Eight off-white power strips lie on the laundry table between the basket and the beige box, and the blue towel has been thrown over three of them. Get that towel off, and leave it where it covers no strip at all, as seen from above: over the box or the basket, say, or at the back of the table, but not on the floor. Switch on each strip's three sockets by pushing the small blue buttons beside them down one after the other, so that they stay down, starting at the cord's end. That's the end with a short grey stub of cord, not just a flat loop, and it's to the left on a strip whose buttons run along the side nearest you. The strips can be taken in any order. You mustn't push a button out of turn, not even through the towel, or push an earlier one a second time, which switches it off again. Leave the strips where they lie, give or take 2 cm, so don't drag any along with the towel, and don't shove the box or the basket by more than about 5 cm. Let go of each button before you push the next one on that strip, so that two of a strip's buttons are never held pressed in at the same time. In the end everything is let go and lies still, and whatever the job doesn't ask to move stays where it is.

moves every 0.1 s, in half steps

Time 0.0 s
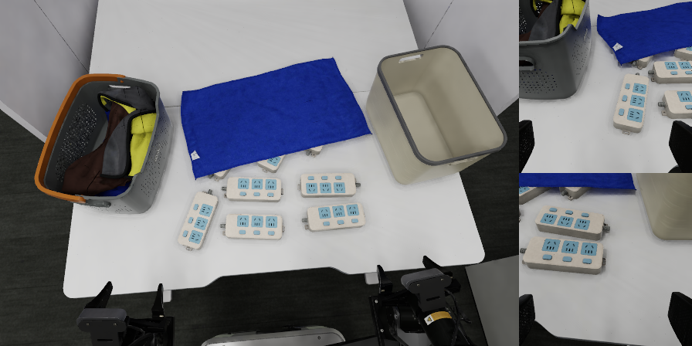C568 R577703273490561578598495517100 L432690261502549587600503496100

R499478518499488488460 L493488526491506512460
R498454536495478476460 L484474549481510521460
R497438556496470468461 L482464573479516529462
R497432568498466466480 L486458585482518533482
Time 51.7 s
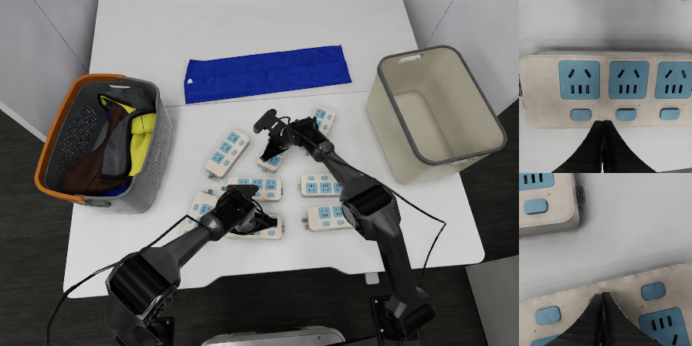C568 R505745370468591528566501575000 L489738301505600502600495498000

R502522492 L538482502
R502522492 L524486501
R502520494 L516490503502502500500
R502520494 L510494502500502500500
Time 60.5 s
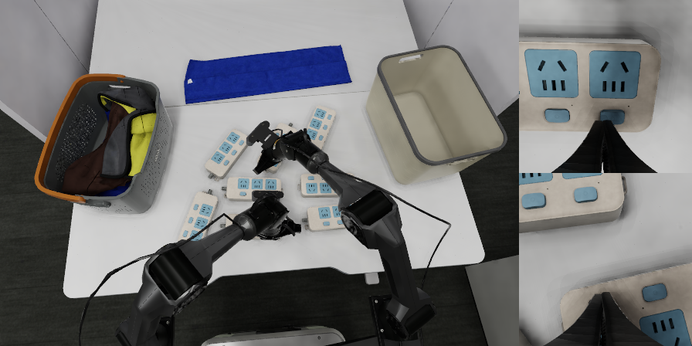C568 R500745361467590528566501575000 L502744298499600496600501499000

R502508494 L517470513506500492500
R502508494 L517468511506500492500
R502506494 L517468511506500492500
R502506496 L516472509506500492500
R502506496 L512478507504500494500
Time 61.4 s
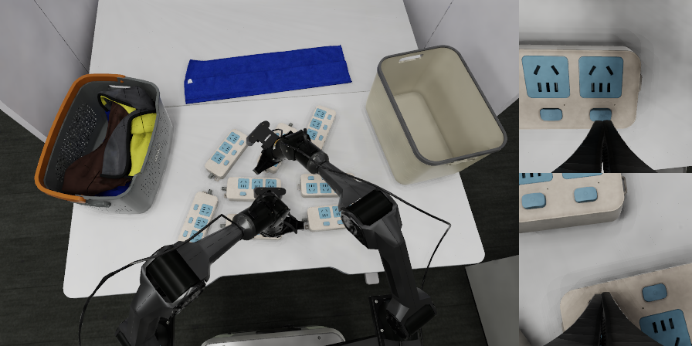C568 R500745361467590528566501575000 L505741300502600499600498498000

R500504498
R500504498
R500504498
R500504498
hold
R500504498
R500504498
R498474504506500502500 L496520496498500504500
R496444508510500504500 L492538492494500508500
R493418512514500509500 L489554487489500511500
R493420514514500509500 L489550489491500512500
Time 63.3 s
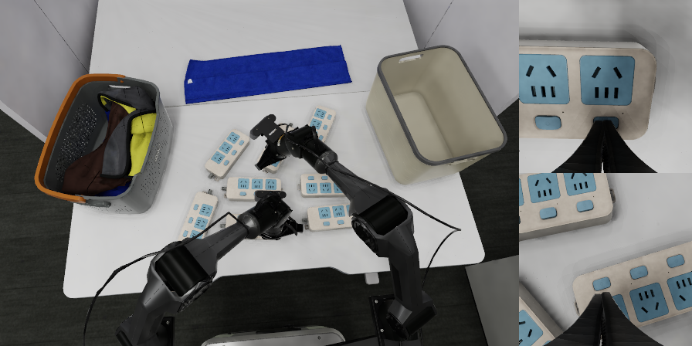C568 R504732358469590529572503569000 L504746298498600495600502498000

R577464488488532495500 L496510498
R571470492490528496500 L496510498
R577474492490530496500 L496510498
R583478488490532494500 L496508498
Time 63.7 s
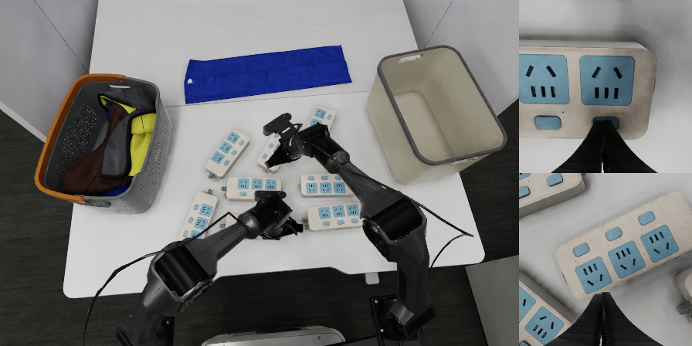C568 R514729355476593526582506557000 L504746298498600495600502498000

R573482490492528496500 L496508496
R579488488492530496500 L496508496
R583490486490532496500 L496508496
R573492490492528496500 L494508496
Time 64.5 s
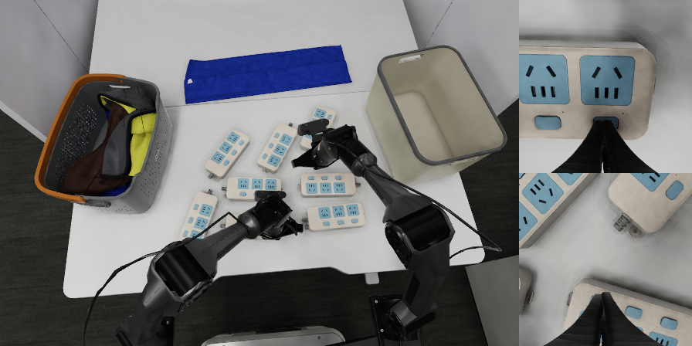C568 R536730348489598517596506527000 L504746298498600495600502498000

R571502488492528496500 L496508496
R571502488492526494500 L494508496
R550498495496518496500 L494508496
R542500498496516496500 L496508496
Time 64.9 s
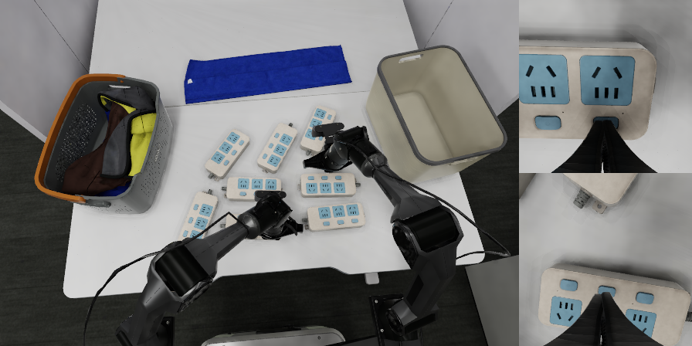C568 R545732345493599513599505515000 L504746298498600495600502498000

R538502498498514498500 L496508496
R540502498498514496500 L494508496
R536502500498514496500 L496508496
R532498502500512498500 L496508496
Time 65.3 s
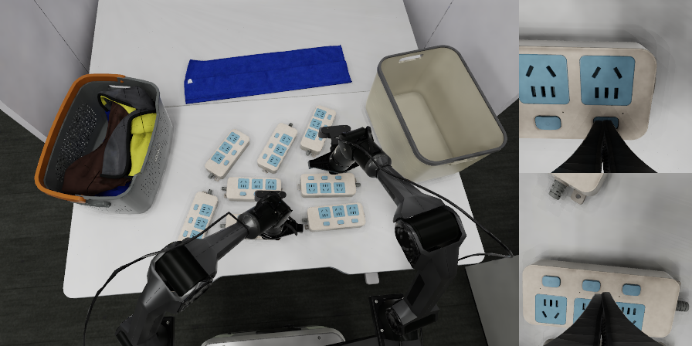C568 R549734344495599510600504509000 L504746298498600495600502498000

R530498502500510498500 L494508496
R528498501500510498500 L494508496
R526498501500510498500 L496508496
R526496503500508498500 L494508496
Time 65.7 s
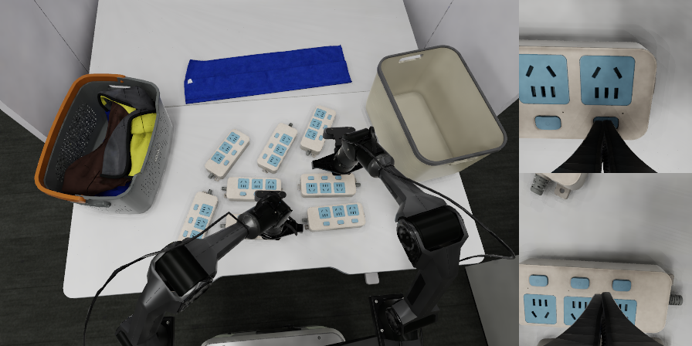C568 R552735343496600508600504505000 L504746298498600495600502498000

R522494503500506498500 L494508496
R516492505 L494508496
R512492507 L496508496
R512492507 L496508496
R512492507 L494508496
R512492509 L496508496
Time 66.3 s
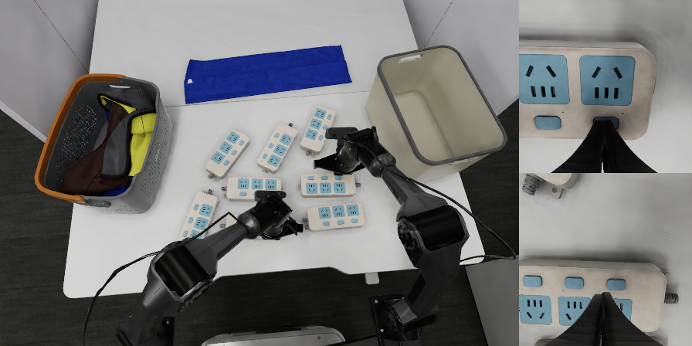C568 R553735343496600508600504503000 L504746298498600495600502498000

R510492506 L496508496
R506492506 L494508496
R502494504 L496508496
R500496504 L496508496
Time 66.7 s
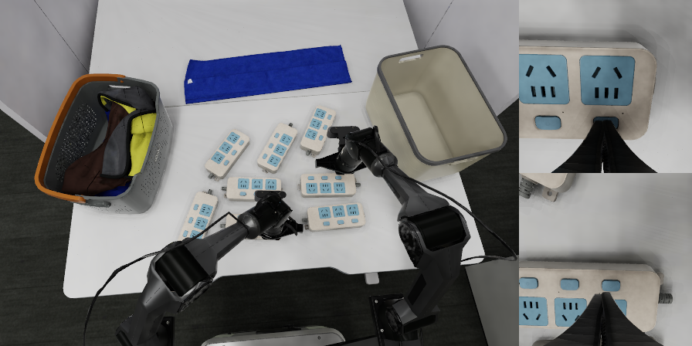C568 R554735343497600509600503502000 L504746298498600495600502498000

L494508496
L494508496
L496508496
L496508496
L494508496
R506508498498500498500 L502478502504500496500
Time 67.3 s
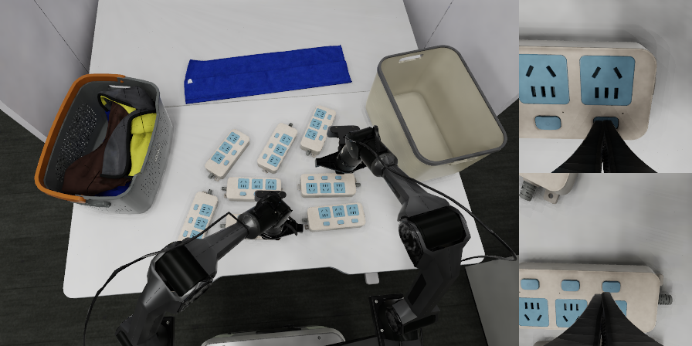C568 R554734344497600509600503502000 L504746298498600495600502498000

R510516497 L508450508511500489500
R514524495494500498500 L513426513515500485500
R510524495494500498500 L513428513513500485500
R506524492492500498500 L500428534517500487500
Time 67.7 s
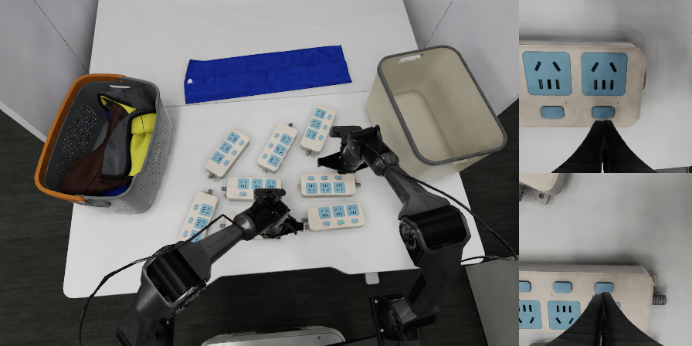C568 R556735344497600508600503501000 L504741299502600498600498498000

R502524490492498498500 L483432553520502491500
R500522492494498498500 L477434561520502493500
R500526492494498498500 L468434575522504493500
R501532490492498498500 L464434580524504493500
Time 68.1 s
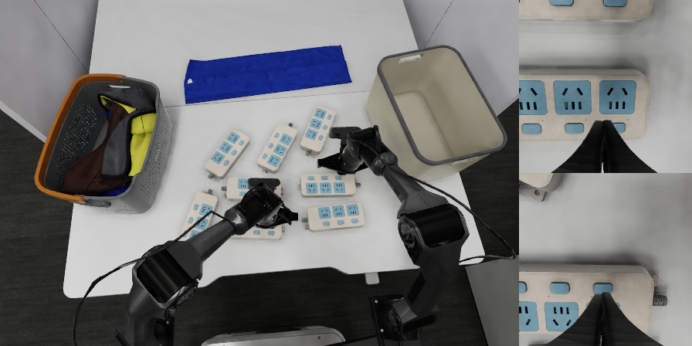C568 R556737343498600507600502501000 L500736307503600505600497497000

R501534488490498498500 L466438576522504495500
R503550482486498495500 L466444580524504495500
R503564478482498495500 L464448584526504493500
R503566478482498495500 L466452578524504493500
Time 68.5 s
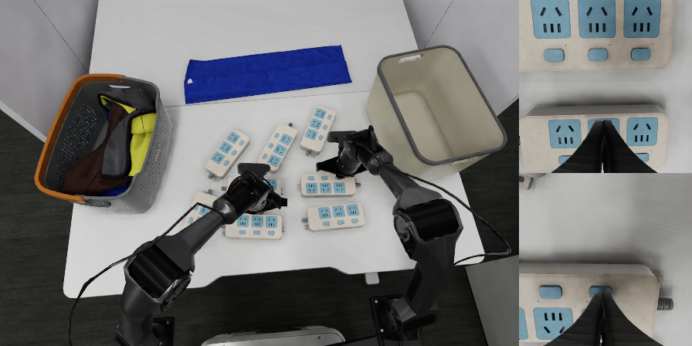C568 R556743342500600501600500501000 L493733318503599512600498495000

R501548482486498497500 L464454584526504493500
R501528486492498498500 L464456586526504493500
R501518490494498500500 L468458582526504493500
R501518490 L466464584526504493500
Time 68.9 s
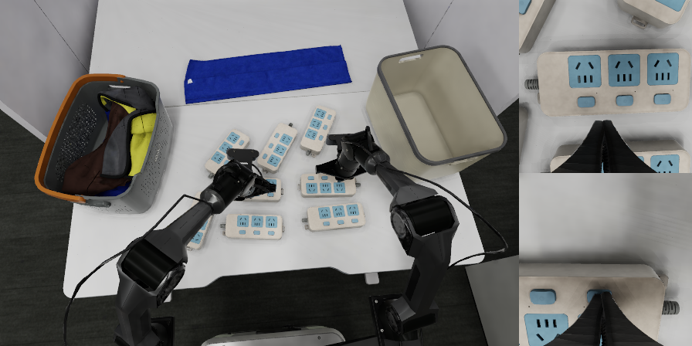C568 R556745341500600499600500502000 L487731329504598521600497493000

R501518490 L462470588526504495500
R498518492 L466472582524504495500
R500518492 L462476584524504495500
R500516492 L464476582526504495500
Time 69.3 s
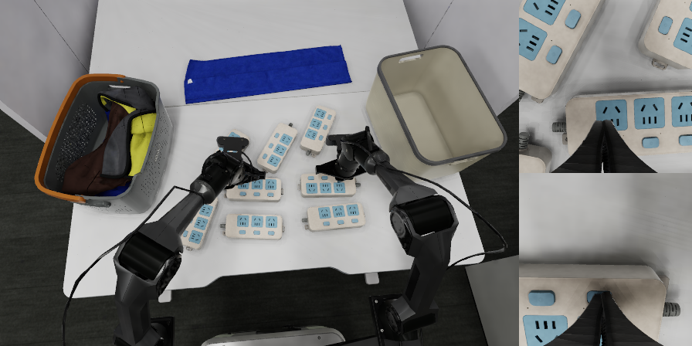C568 R556746341500600499600500502000 L480732340505595529600497491000

R500512492 L466478578524504497500
R500512492 L479474559520504497500
R500512492 L483476551518504497500
R500512492 L486476547518502497500
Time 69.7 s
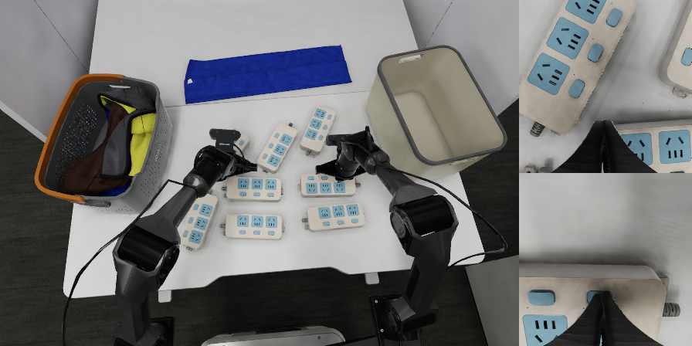C568 R556746341500600499600500503000 L476734347506594535599497490000

R500510492 L486478547518502497500
R500510492 L486476543516502497500
R500510492 L488474539516502497500
R500510492 L490472536516502497500
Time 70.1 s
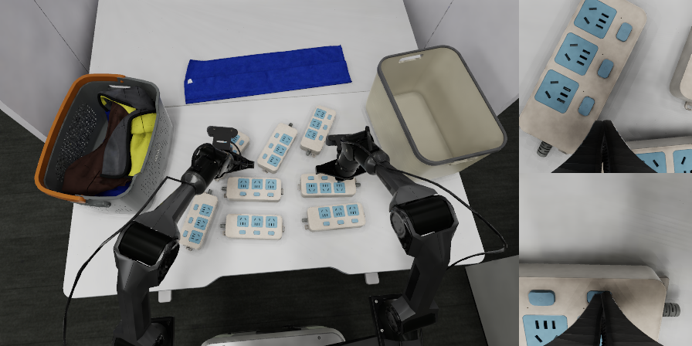C568 R556746341500600499600500503000 L473736351506592538599498489000

R500510494 L494472534514502497500
R500510494 L492472532514502497500
R500510494 L492472532514500497500
R500510494 L495470530514500497500
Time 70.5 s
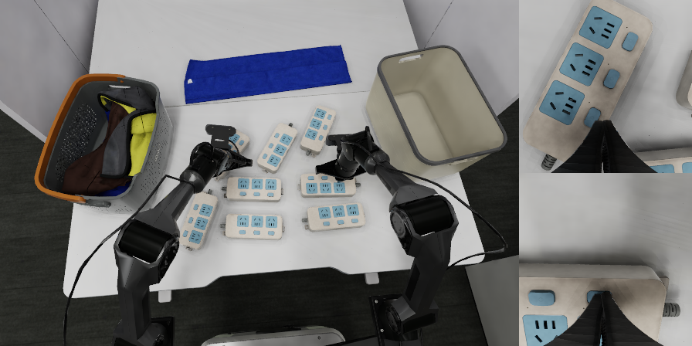C568 R556746341500600499600500503000 L472737354507592540599498488000

R500510494 L497468524512500497500
R500510494 L499466520510500497500
R500510494 L499466518510500497500
R500510494 L499466518510500497500
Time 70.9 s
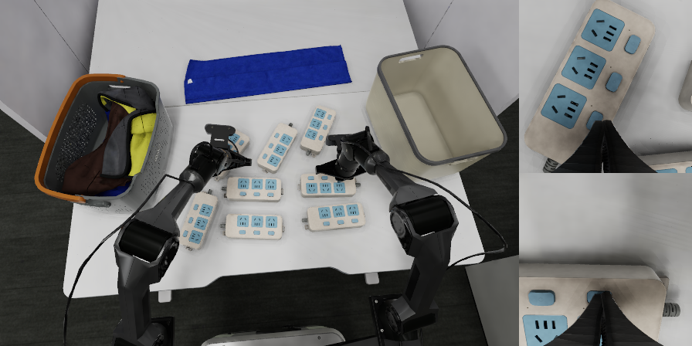C568 R556746341500600499600500503000 L472738354507591540599498488000

R500510494 L501466518510500497500
R500510494 L501468516510500497500
R500510494 L501472510508500496500
R500510494 L502480506
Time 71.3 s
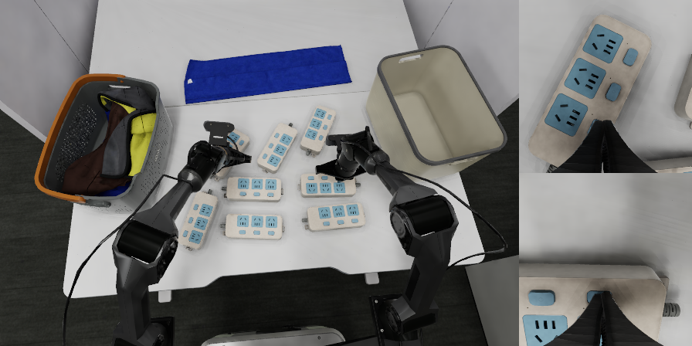C568 R556746341500600499600500503000 L472735356508590544599497488000

R500510494 L500490502
R500510494
R500510494
R500510494
R500510494
R500480502504502500500 L496512500496500502500
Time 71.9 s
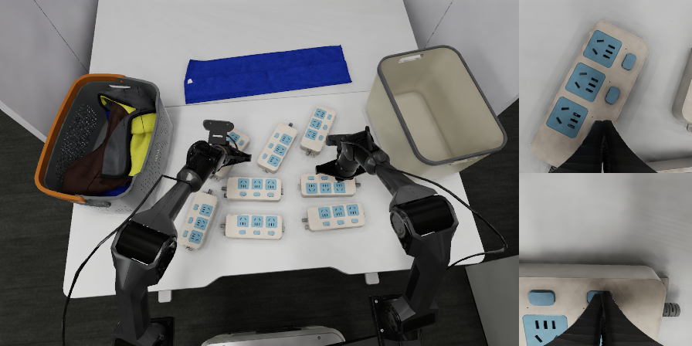C568 R556746341500600499600500503000 L472734357508589545599497488000

R498452510514502503500 L494522502494500504500
R497426516520502505500 L492530504494500504500
R495428518520502505500 L492530500492500504500
R483434521518502505500 L494530496492500504500
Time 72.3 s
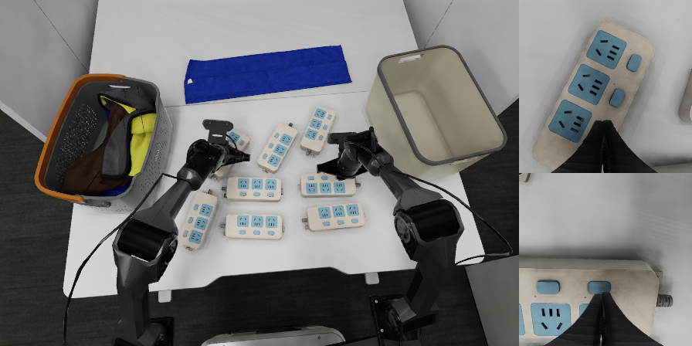C568 R556741341499600502600501502000 L471736358508589544599498488000

R469448518516502505500 L496526494492500504500
R453458516512502505500 L496532492492500504500
R443464513510500504500 L497536490490500503500
R451466514510500504500 L497536490490500503500
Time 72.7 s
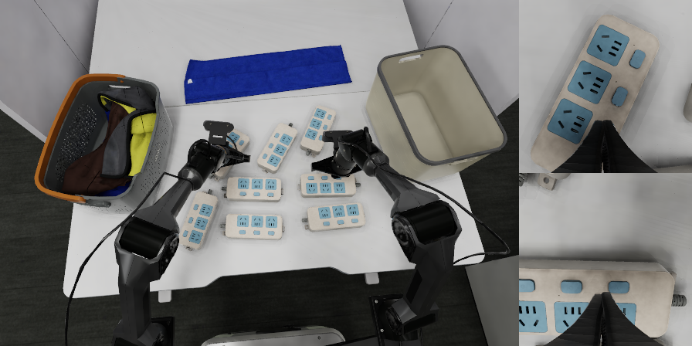C568 R551739342499600504600501503000 L471738358507590542599498487000

R463478510506502502500 L495540488490500503500
R476484509 L495540488490498503500
R480486507504502502500 L495540488490498503500
R480484509 L497540488490498503500
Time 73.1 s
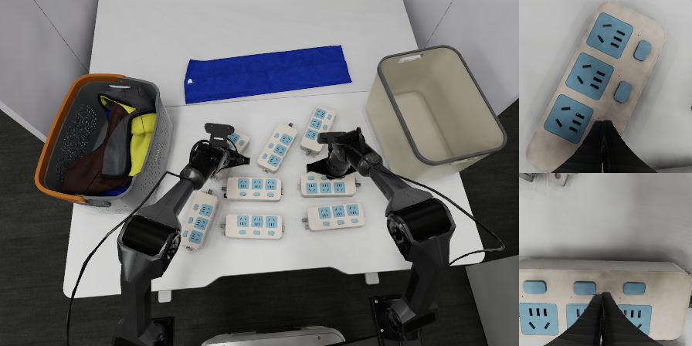C568 R549741341499600502600501502000 L471741357506591540599499487000

R480482509504502502500 L497538488490500503500
R479482511 L497536488490500503500
R480482509 L497534488490500503500
R482480509506500502500 L497532488492498504500
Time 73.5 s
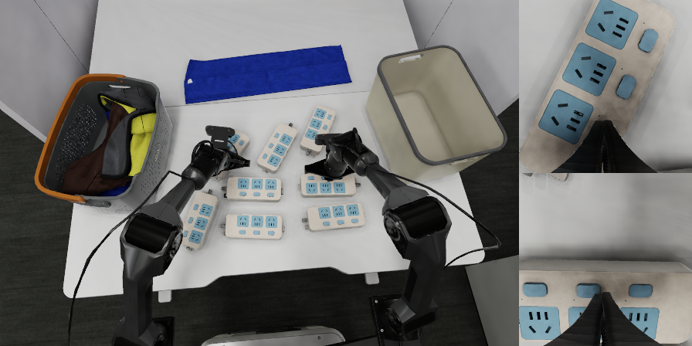C568 R548743341500600501600500502000 L470745356505592538599500487000

R483476511506500502500 L497526490492498502500
R485474513508500502500 L497522490494498502500
R485472513508502502500 L498518492494500502500
R485472513508502502500 L496518492494500502500
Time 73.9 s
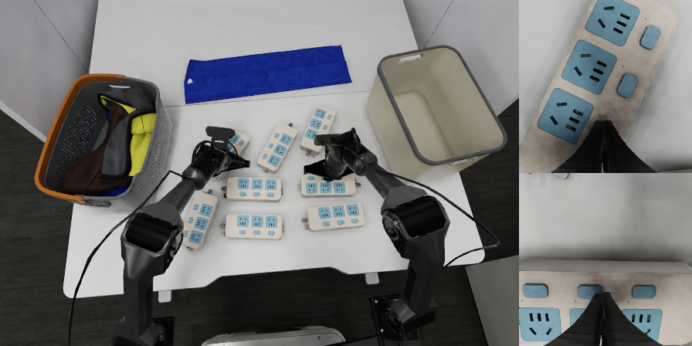C568 R547744341500600500600500502000 L470746356505593537599500487000

R485470513508502502500 L496518492494500502500
R490476509508500502500 L496518492494498502500
R494480506 L498516492
R498486504 L498514492
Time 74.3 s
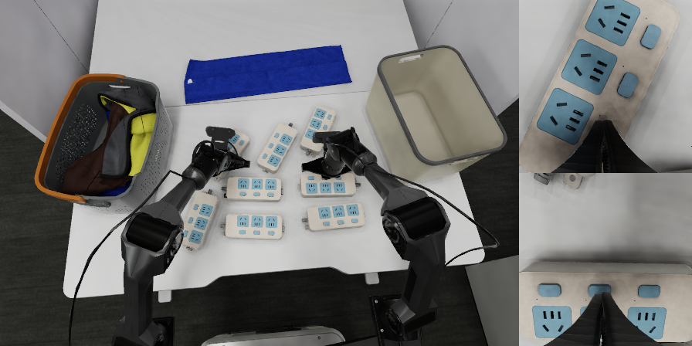C568 R546741342499600503600501502000 L470746356505593537599500487000

R498492502 L498514492
L498512492
L498510494
L498508494
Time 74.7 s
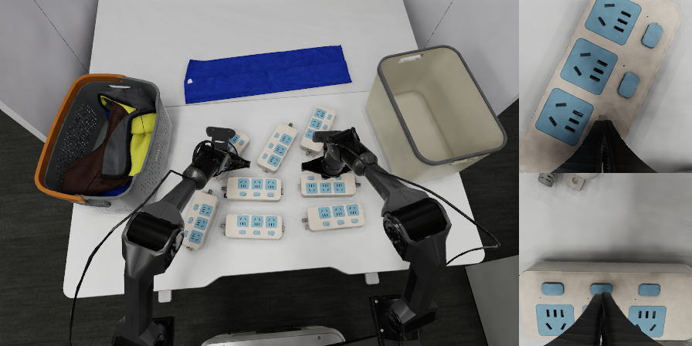C568 R546740342499600503600501502000 L470746356505593537599500487000

L498506494
L498506496
L498504496
L498504496
L498504496
L498504496
L498504496
L498504496
L498504498
L498504498
L500504498
hold
L500504498
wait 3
R500518496494500500500 L502472504506500498500
R500538492488500497500 L503442510512500497500
R499554488484500495500 L505418514516500493500
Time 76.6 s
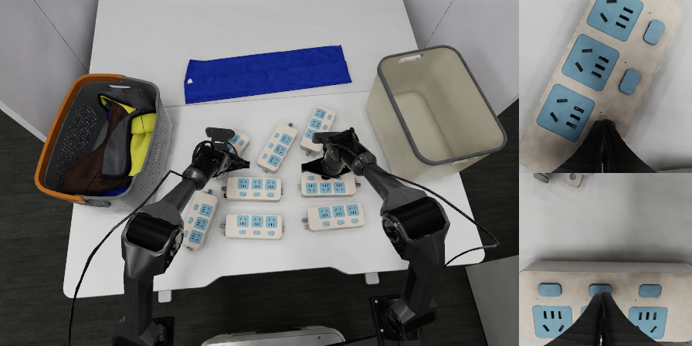C568 R546743341500600501600500502000 L469746355504593536599500488000

R498546492488500497500 L507420518516502493500
R496526496492500500500 L509426526518502493500
R496516498 L513434529518502493500
R496516498 L511440529518502495500
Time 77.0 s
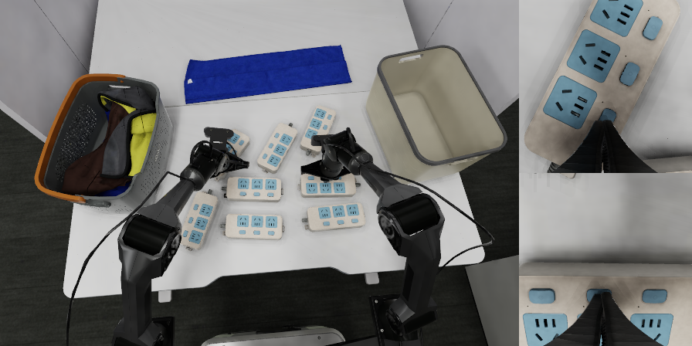C568 R546745341501600498600499502000 L469744354504593535599500488000

R498516498 L511442529518502495500
R498516498 L518432539520502493500
R498514498 L524422547520502493500
R498512498 L527430553518502493500
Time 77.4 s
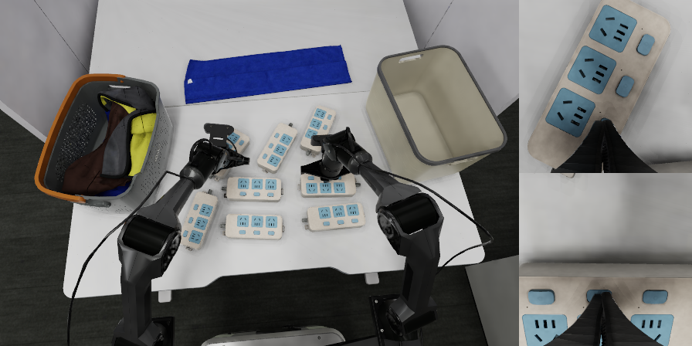C568 R546746341501600498600499502000 L470740357505592539599499489000

R500512496 L527446551514502495500
R500512496 L530468546510502497500
R500510496 L530482540506502498500
R500510496 L527482529506502498500
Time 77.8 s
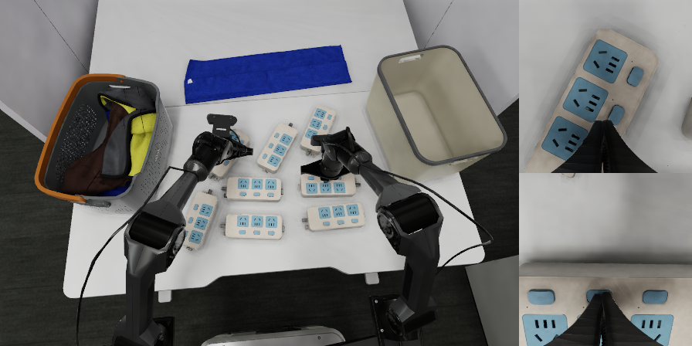C568 R546746341501600497600499502000 L473738362505592540599499489000

R500510496 L523486525506502498500
R500510496 L521488523506502498500
R500510496 L519488521506504498500
R500510496 L517490517506502498500
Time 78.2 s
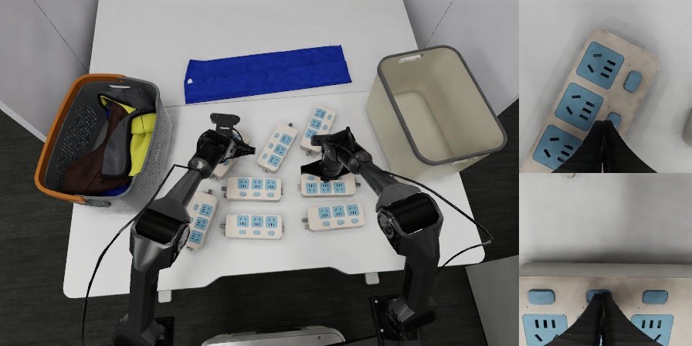C568 R546746341501600497600499502000 L474741364505592538599500489000

R500510496 L515488515506502498500
R500510496 L513488513506502498500
R500510496 L513486513506502498500
R500510496 L513482515508502496500
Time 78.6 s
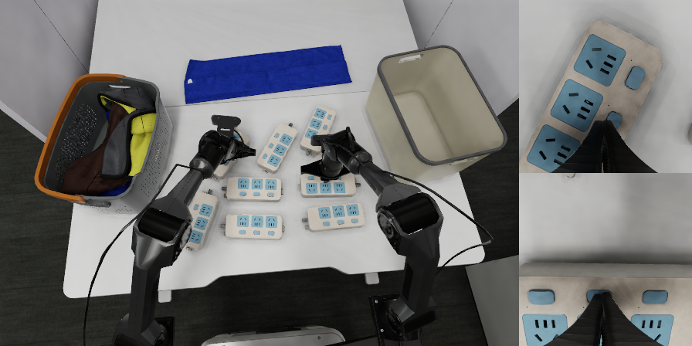C568 R546746341501600497600499502000 L474743363504593536599500489000

R500510496 L513476517508502496500
R500510496 L513472517510502497500
R500510496 L513472517510502497500
R500510496 L513472517510502497500
R500510496 L513472517510502497500
R500510496 L513474515508502496500
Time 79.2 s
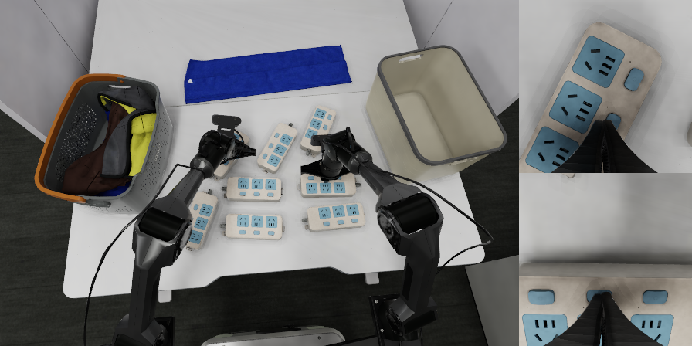C568 R546746341501600497600499502000 L474743364504593537599500489000

R500510496 L511478513508502496500
R500510496 L507484510506502498500
R500510496 L504488506
R500510496 L502492504
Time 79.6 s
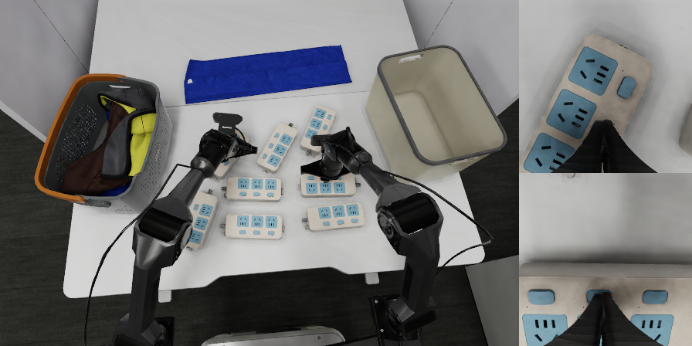C568 R546746341501600497600499502000 L476741365505592539599499488000

R500510496 L500494502
R500510496
R500510496
R500510496
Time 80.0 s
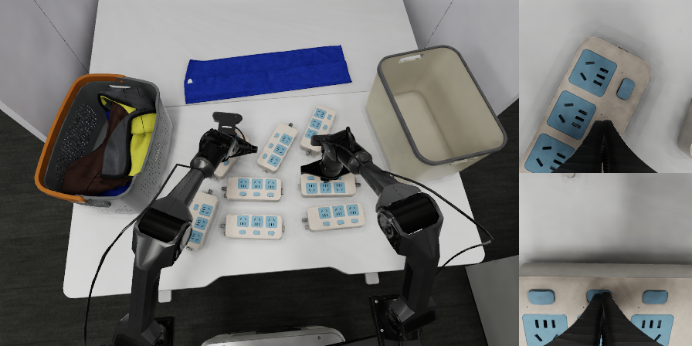C568 R546746341501600497600499502000 L476741365505592539599499488000

R500510496
R498480504506502502500 L500522496496500502500
R495452512514502505500 L500542492492500502500
R493428518520502507500 L499558488490500503500
R495430518520502507500 L499556486490500503500
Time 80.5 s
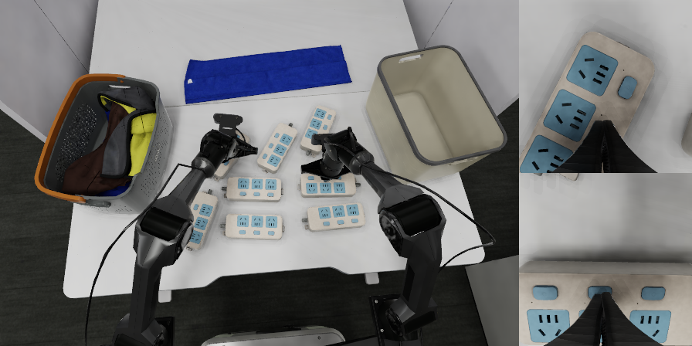C568 R546743341500600500600500502000 L476744365505593538599500488000

R481436517518502507500 L501540488492500504500
R469450512514500505500 L501526490494500502500
R458464508510500504500 L498520492
R456468508508502504500 L498520492
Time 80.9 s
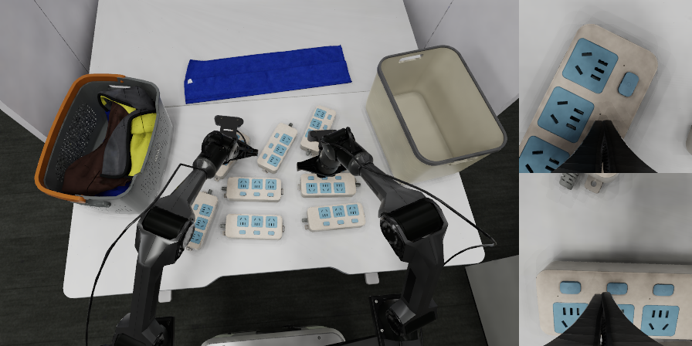C568 R541739342498600504600502503000 L476746364505593537599500488000

R460474506504502502500 L498520492
R474478505 L498520492
R482486503 L498518492
R488488501502502500500 L498516494
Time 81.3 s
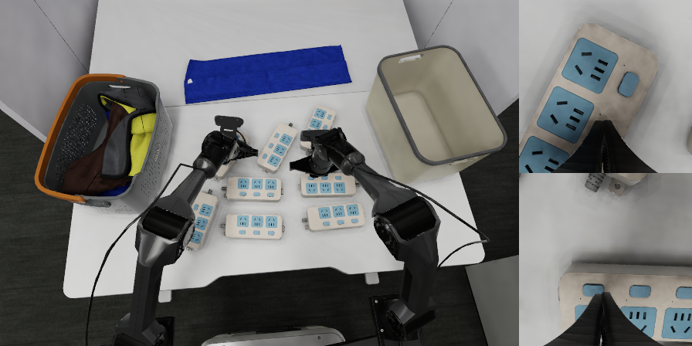C568 R537740342498600504600502503000 L476746364505593537599500488000

R488490503 L498516494
R488490503502502500500 L498514494
R488490503502502500500 L498512494
R488490503500502500500 L498508494
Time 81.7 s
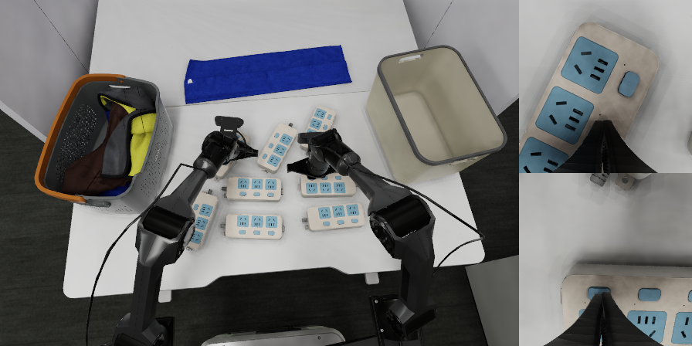C568 R535743342499600502600501503000 L476746364505593537599500488000

R490486503 L498508494
R494480504 L498508494
R496476506 L498508496
R496474506506502500500 L498508496
R496474506506502500500 L498506496
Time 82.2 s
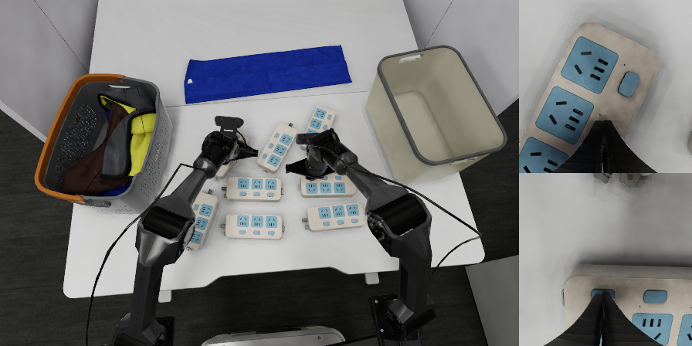C568 R535744342499600500600501503000 L476746364505593537599500488000

R496474506506502502500 L498506496
R498476506 L498506496
R500480506 L498506496
R500486504 L498506496
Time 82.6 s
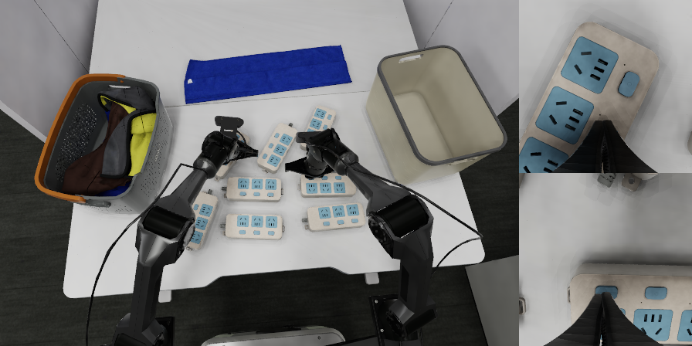C568 R534741342498600502600502502000 L476746364505593537599500488000

R502494502 L498504496
L500504496
L500504496
L500504496
L500504498
L500504498
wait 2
R502520494494500496500 L502472504506500498500
R505538488490500494500 L505442510510500497500
